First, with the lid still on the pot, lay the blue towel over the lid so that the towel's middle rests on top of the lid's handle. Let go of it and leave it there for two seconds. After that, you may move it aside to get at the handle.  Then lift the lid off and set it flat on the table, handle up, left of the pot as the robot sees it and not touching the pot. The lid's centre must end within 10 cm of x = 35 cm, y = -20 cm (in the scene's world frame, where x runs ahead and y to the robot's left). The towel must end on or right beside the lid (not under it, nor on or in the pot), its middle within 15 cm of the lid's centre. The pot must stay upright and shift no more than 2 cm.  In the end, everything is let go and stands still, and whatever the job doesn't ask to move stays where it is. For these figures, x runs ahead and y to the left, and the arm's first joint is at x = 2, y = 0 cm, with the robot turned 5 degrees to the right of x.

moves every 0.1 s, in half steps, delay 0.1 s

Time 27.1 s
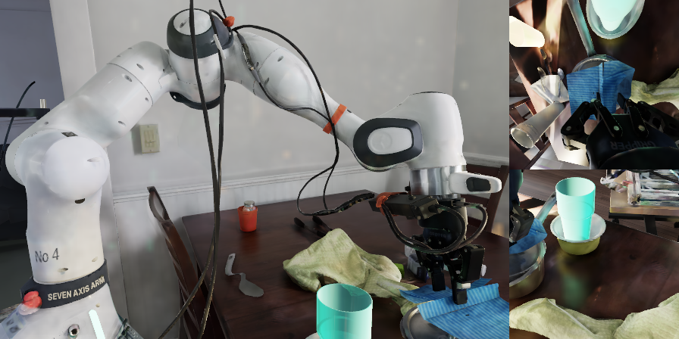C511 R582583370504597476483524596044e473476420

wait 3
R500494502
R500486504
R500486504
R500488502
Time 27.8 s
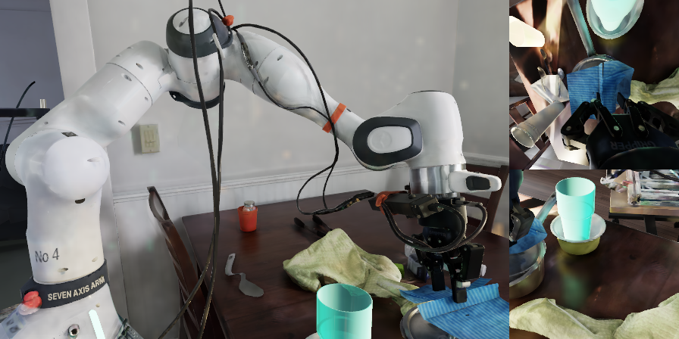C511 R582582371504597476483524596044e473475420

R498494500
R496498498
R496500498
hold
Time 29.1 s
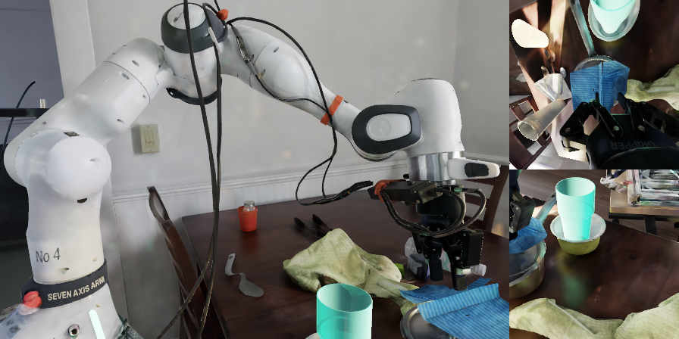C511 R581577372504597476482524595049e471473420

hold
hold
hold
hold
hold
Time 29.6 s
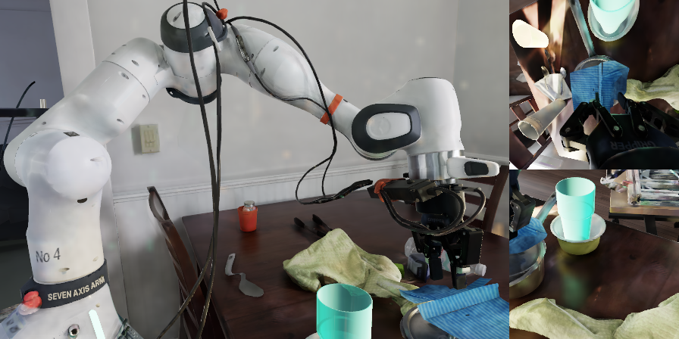C511 R581577372504597476482524595049e471473420

hold
hold
hold
hold
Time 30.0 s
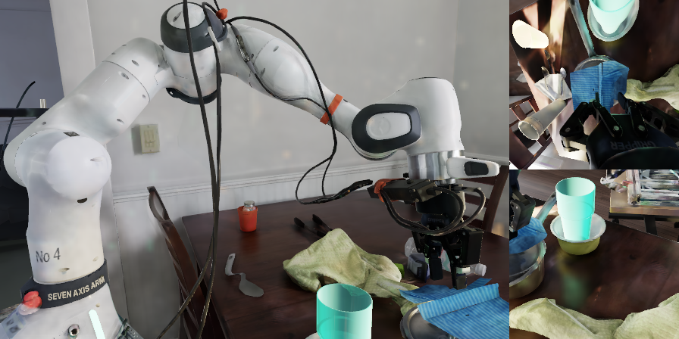C511 R581577372504597476483524595049e471473420

hold
hold
hold
hold
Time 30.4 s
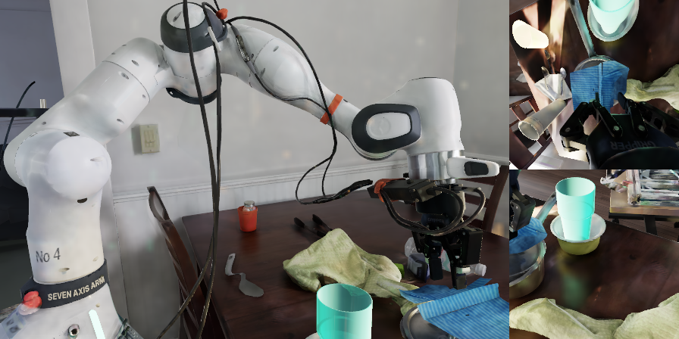C511 R581577372504597476483524595049e471473420

hold
hold
hold
hold
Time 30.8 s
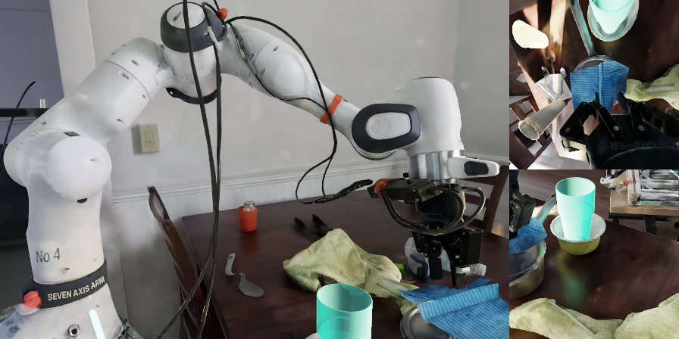C511 R581577372504597476483524595049e471473420

hold
hold
hold
hold
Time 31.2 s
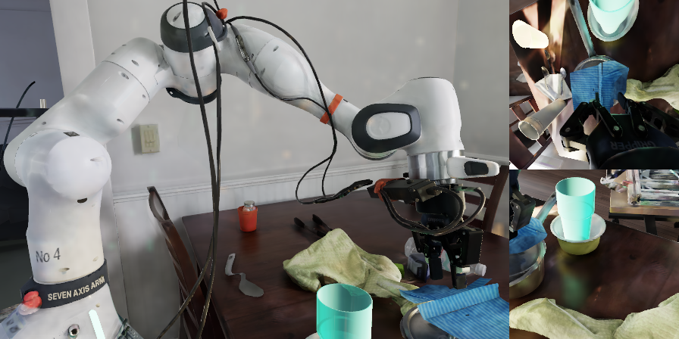C511 R581577372504597476483524595049e471473420

hold
hold
R502510498
R504518496
R503526494
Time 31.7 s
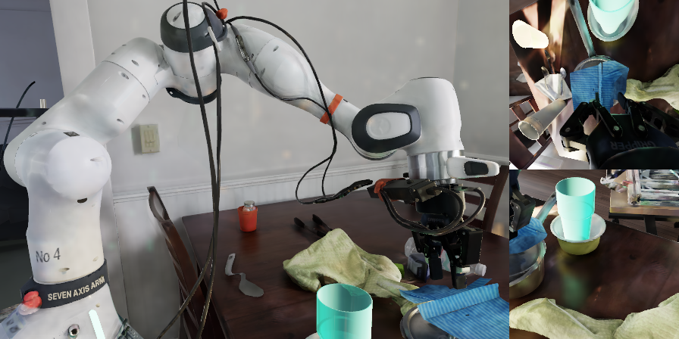C511 R581577372504597476482524595049e471473420

R503526492
R505528487
R508528485
R508532485
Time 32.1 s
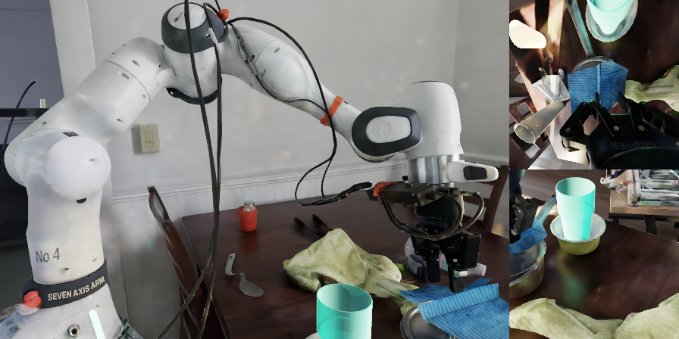C511 R581579372503597477482523596049e471473419

R510534483
R512530482
R514526484
R515520486
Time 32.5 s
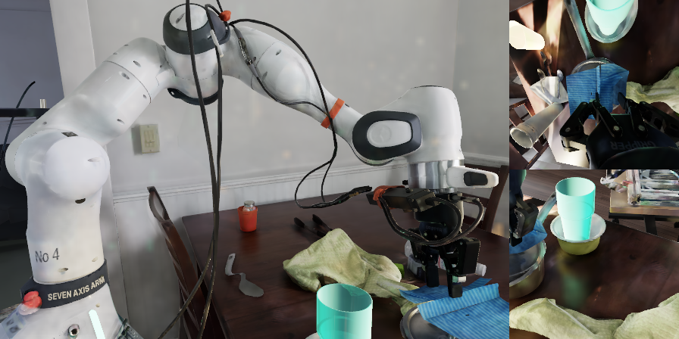C511 R580581372502597477482523596049e472474419

R515518486498500496460
R515516488498500496460
R515516488498500496460
R513512492498500496464
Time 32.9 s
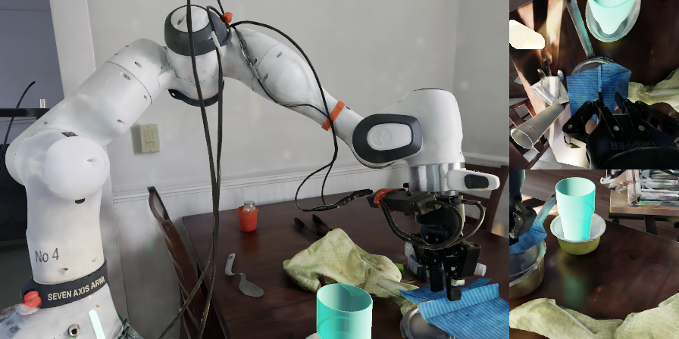C511 R580582371503597477483524596032e472474419

R510508497500498498471
R506504499500498500471
R504504500500498500471
R502504500
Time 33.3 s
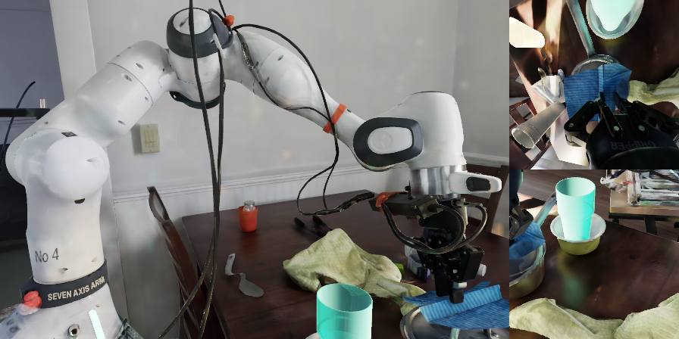C511 R582583370504597476484524596028e473475420

R500504500
R498504500
R498504500
R498504500
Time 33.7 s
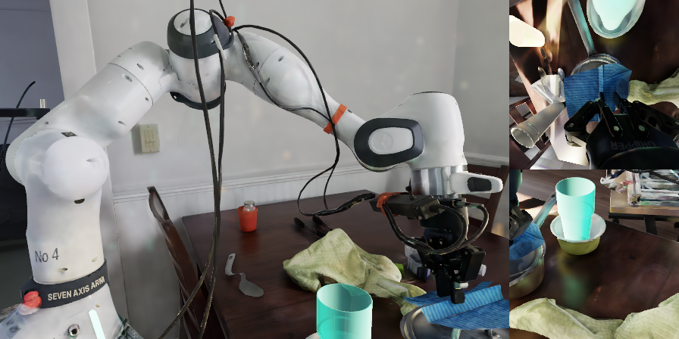C511 R582583370504597476483524595028e473476420

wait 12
R494492521
R493480543
R488482572
R485486592
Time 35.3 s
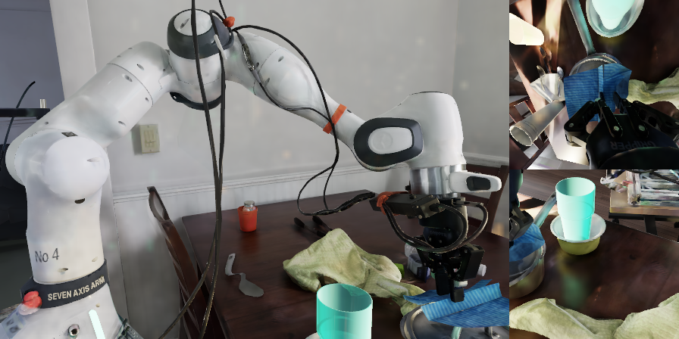C511 R583583374505597476481524595028e472476421

R482486591
R479500579500506502490
R479510561500508502490
R480508537500508502490
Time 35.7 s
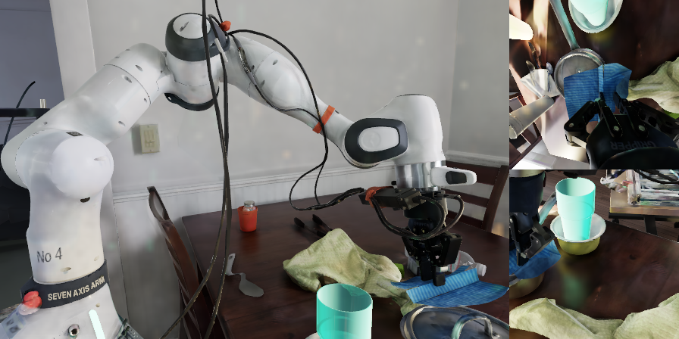C511 R582584386506597477479524595028e470476425

R484516520500508502490
R487516510500508502490
R491518505500508500490
R495512505500508500490
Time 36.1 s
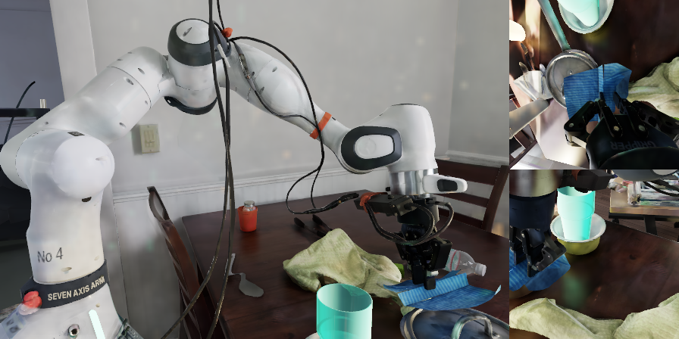C511 R580589389504597476480524595028e470479427

R498508504500508498490
R500504504500508498490
R500502504500506498490
R500504504502506498490
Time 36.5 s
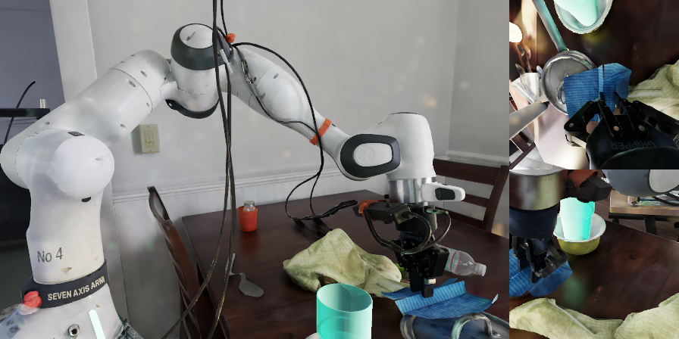C511 R580592389503597476480524595028e471480427

R500508504502506498490
R500506504502506498490
R500506504502506498490
R501506506500506498490
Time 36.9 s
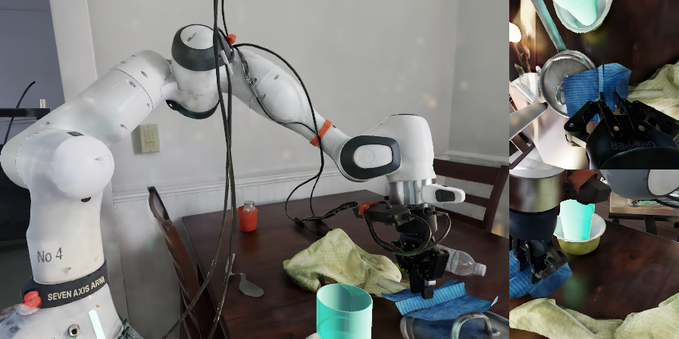C511 R580593389504597476480524595028e471481427

R501506506500506498521
R501504506500506498521e503492492
R501504506500506498521e503492492
R500500504500506498513
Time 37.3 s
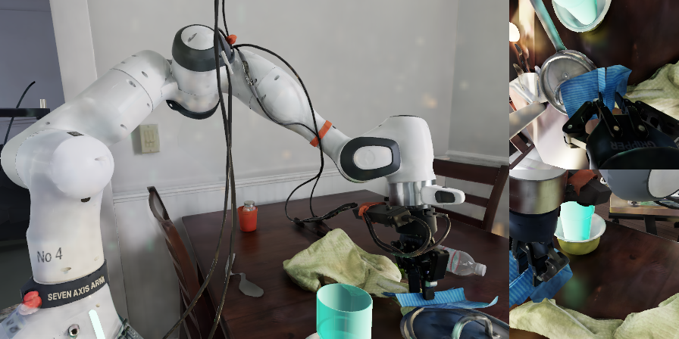C511 R580595389504597477481524595045e471481427

R500490500
R500484500
R498484500
R496486500
